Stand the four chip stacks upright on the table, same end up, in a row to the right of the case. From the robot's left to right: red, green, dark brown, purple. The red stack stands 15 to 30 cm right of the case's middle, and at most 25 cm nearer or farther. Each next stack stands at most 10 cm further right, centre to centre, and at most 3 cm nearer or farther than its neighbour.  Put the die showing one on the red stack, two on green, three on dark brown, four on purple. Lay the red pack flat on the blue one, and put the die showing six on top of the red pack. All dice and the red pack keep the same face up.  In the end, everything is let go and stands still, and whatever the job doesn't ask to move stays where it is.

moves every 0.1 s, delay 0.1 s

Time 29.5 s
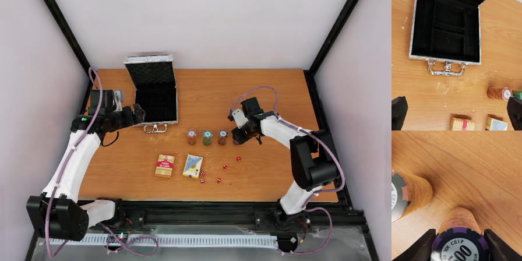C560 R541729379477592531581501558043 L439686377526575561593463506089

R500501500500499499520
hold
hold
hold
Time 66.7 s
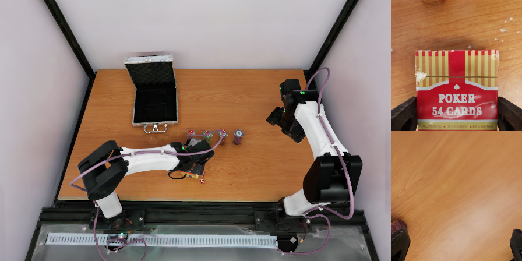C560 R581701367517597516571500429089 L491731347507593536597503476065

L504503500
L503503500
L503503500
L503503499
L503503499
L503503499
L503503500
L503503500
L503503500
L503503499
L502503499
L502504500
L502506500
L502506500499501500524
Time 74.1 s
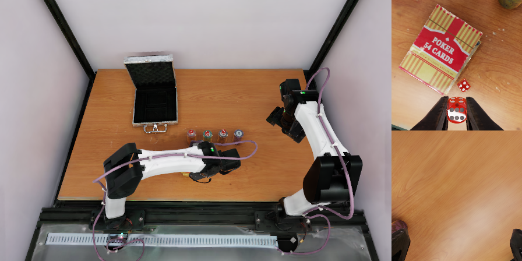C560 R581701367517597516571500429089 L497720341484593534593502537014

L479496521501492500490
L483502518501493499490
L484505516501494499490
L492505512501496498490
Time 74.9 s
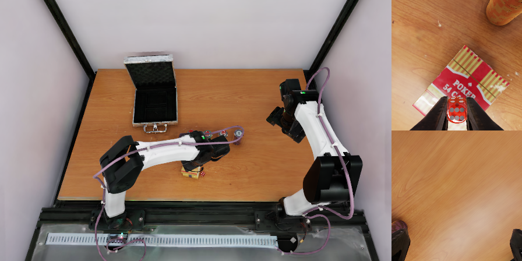C560 R581701367517597516571500429089 L491723348480593532589503546014

L501509501
L501510501
L500508501500501500490
L500505501
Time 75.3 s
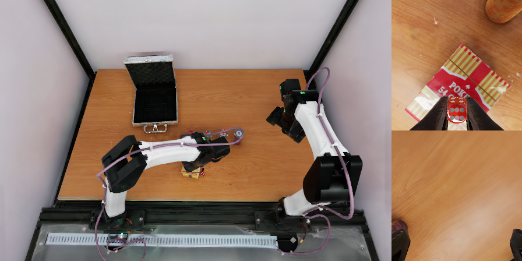C560 R581701367517597516571500429089 L492727348481593532588502547015

L499502501
hold
hold
hold
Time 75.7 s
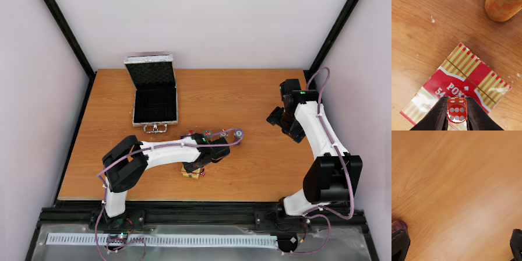C560 R581701367517597516571500429089 L492727348481593533588501547015

hold
hold
L499499500500501501526
L499499500500501501526
L499499500500500501522
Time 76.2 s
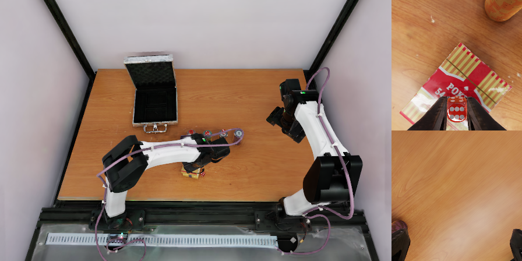C560 R581701367517597516571500429089 L492727348481593533589501546038

hold
hold
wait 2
R494501499501492500500 L499486500
R489502497502483500500 L500472500
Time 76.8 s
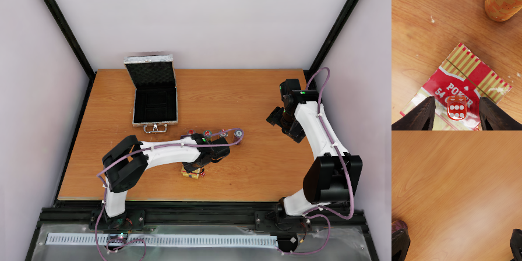C560 R581701367517597516571500429089 L492727348481593533589502546039

R482503494502478500500 L492461502500497500509
R477506491502476501500 L484453504501493499509
R474509492501477501500 L475453504501491499506
R473511493500478502492 L465455506501488499514
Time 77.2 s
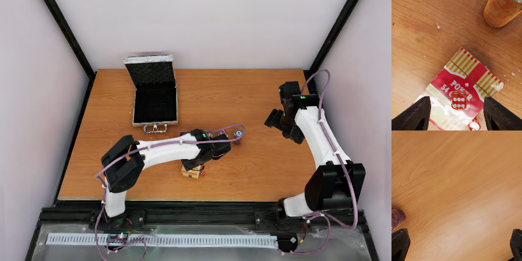C560 R577700364514597522582501443089 L489720349478593531587504548047

R473511493500479502492 L460458507502486498514
R472511493501479502495 L455463507502485498510
R478510494501484501500 L464472505502488498500
R477509494501484501500 L462477503501489499515
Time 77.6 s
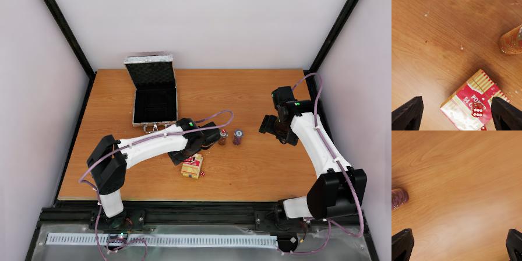C560 R570701362509596525591502459082 L479710352477593530581502559061

R476509494501483501500 L459481502500489500515
R472511492501481502500 L452481503500487501510
R477511493500484502500 L461482502501489500500
R475510493501484502492 L461482502501488500514
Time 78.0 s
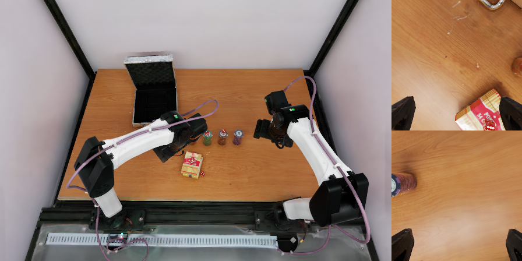C560 R565702360506596527596502470082 L469706353473593527575502566075

R472511493501482502492 L460484501501487500514
R469512490501480502494 L455485503500485500509
R463513488501477502495 L464487501501488500500
R460514487502475502495 L479489498501493500500
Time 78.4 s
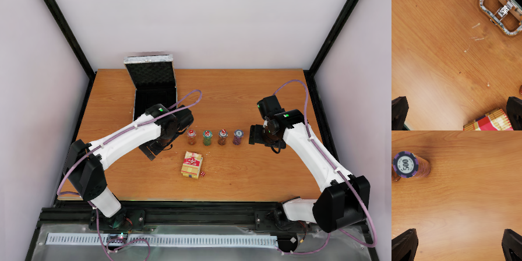C560 R557703357500596529599503488072 L457702356470593523565502576088

R455515485502472502493 L491494495
R453516484502471502495 L495496495
R453515485502471502493 L496496496
R453516485502471502495 L496496496
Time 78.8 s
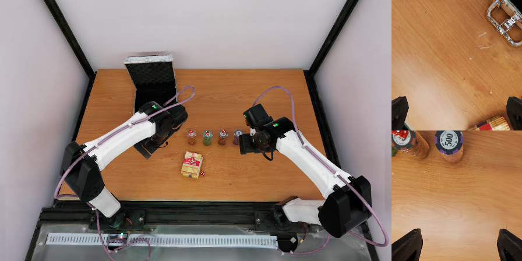C560 R544706352492595529599504516064 L455701356469593522564502577088

R453516485502471502493 L496496497
R454518484502471502495 L496496497
R454520484502471502493 L496496497
R454522484501470501495 L497496497
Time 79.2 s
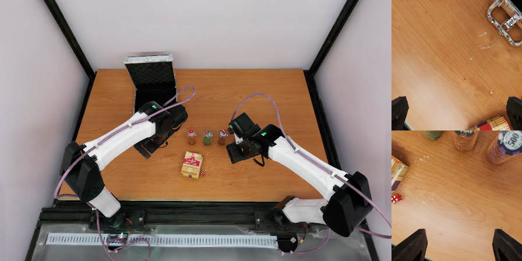C560 R533708347484594529592504539057 L455701356469593522564502577088

R454524484501470501493 L497496496
R454523485501470502495 L497496496
R456525484502470502494 L496496497
R457525484502470502500 L496496497
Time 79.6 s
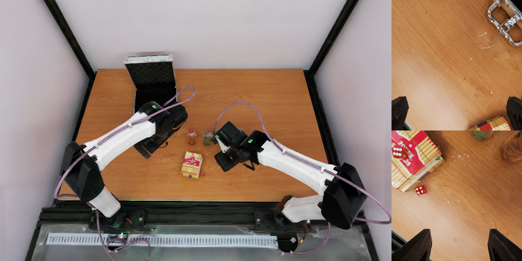C560 R521712343476594525578503562049 L455701356469592522564502577088

R459527484502469502494 L496496497
R460528485501469502500 L497496497
R467531487501469502500 L497496497
R473531488501471502500 L497496497
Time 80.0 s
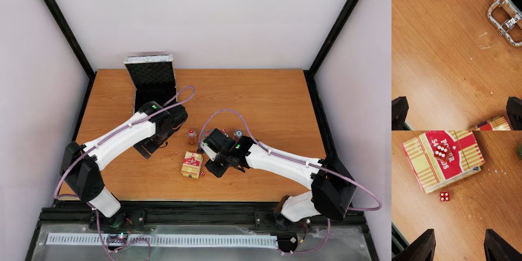C560 R509719339469593519556502583043 L455701356469592522563503577088

R480527489501476502500 L497496497
R485525492501483502500 L497496497
R489522495501489502500 L497497498
R492522496500493502500 L498497498
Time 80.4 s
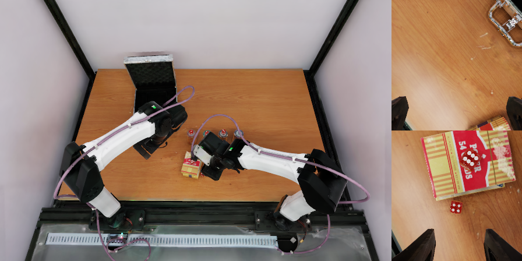C560 R506724339466593516542500591043 L455701355469592522563502578088

R494521496500495501500 L498498499
R495520497499496501500 L498498499
R495519497499497501500 L498498499
R496520497 L498498499
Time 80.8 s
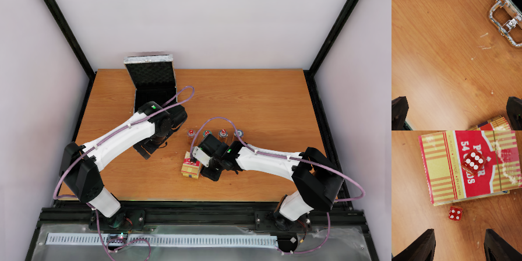C560 R505727339466593516541499591043 L455701355469592522563502578088

R497520497 L498498499
R498517496 L498498499
R498514495 L499498499
R499511494 L499498499
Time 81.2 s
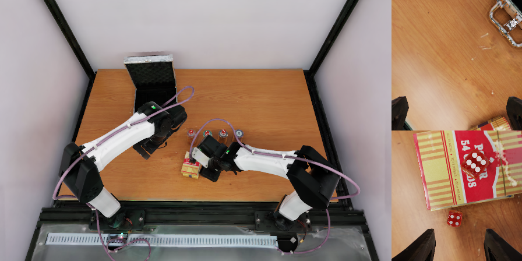C560 R504730340466592516540499591043 L454701355469592523563502578088

R499511494
R500511494
R500511494
R500511494
R500511494498498500500
R500511493498498500500
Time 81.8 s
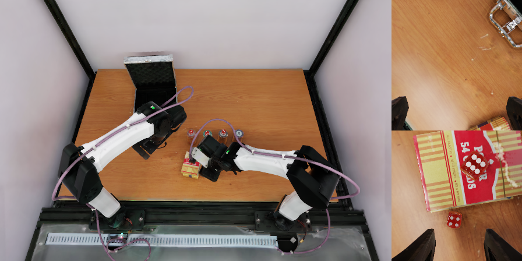C560 R504730340465592517540499592043 L454700355469592523562502578088

R500510494
R499508495
R499507496
R499507495
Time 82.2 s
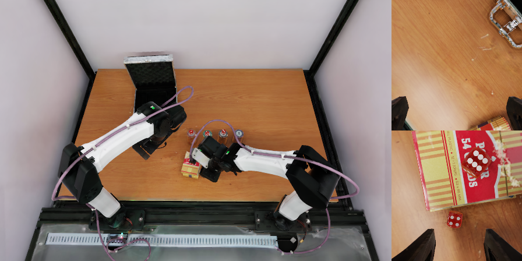C560 R504731340465592517540499592043 L454700355469592523562502578088

R499507495
R499508495
R499507495
R499508495
R500507495
R499507495
R500507495
R498513494
R497517494
R497520493
R496519493
R495516495
R495514497
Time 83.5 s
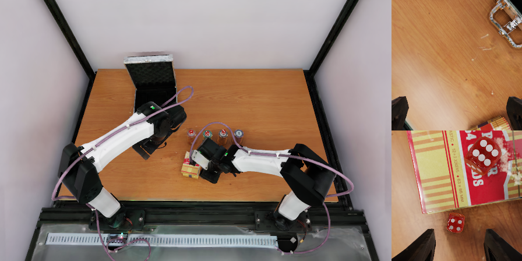C560 R504735339466593516540499592043 L454700355469592523562502578088

R495514498
R497514497
R498512497
R499509496
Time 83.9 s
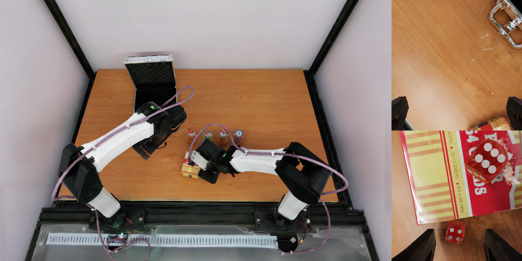C560 R503737340466593516540499592043 L454700355469592523562502578088

R499507496
R499507495
R500507495
R500507495
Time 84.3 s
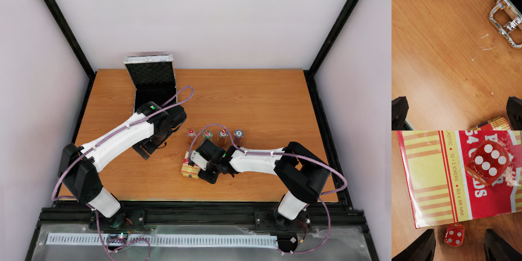C560 R503737340465592516540499592043 L454700355469592523562502578088

R500508495
R500507495
R500507495
R500507495
R500507495
R500507495
R500507495
R500505496
R499502497
R498500498
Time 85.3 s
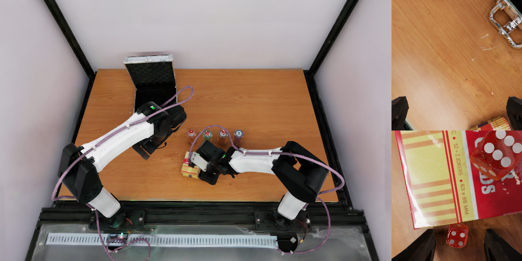C560 R503739340466593515539500592043 L454700355469592523562502578088

R499500498
R499500498
R499500498
R499500498
R499500498
R499500498
R499500498
R499500498
R499500498
R499500498500499500465
R500500499500499500465
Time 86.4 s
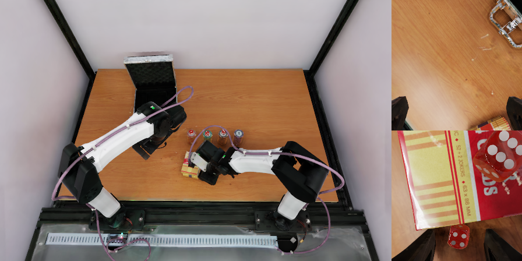C560 R503739339465593515539500592030 L454700355469592523562502578088

R500500500500500500478
R500500500500500500491
R500499500500500500491
R500500500500500500491
R500488500
R500476500
R510462509500506500490
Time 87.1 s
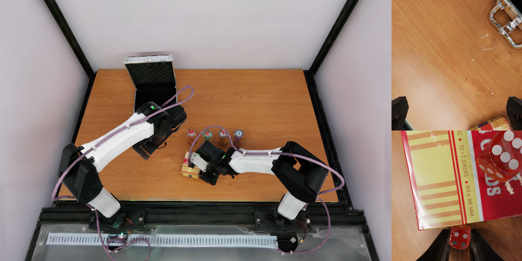C560 R503739339466593514539501592017 L454700355469592523562502578088

R517448519501512500490
R523446530502515502490
R530454534501517501490
R535466531500516499490
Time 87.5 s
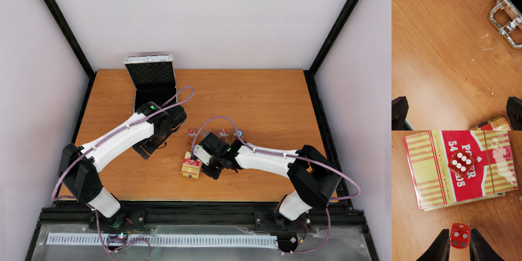C560 R506727343465592517546500589017 L454700355469592523562502578088

R536473529499515498490
R534472530500514499490
R533470531501513500490
R532470533502513500490
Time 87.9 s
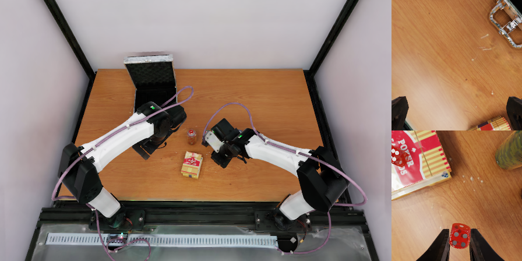C560 R518722353471593521561501579017 L454700355469592523562502578088

R533471532502512500490
R532472531502511500490
R534475532502511501490
R534478532502512501490
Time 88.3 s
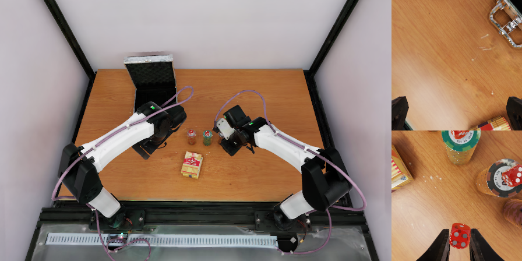C560 R528716363474593526572501570017 L454700355469592523562502578088

R534481532501512500490
R531490530501513500490
R527498527500512499490
R524503523500512499490
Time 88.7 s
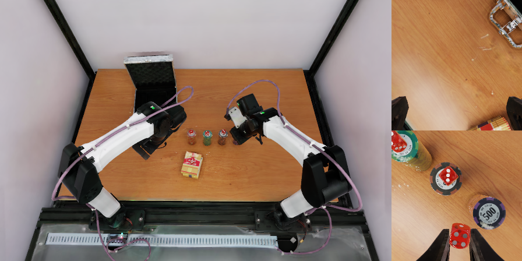C560 R538715371478593529580501559017 L454700355469592523562502578088

R519502522501510500490
R511501520503508500490
R506501517504505501490
R502501514504504501490
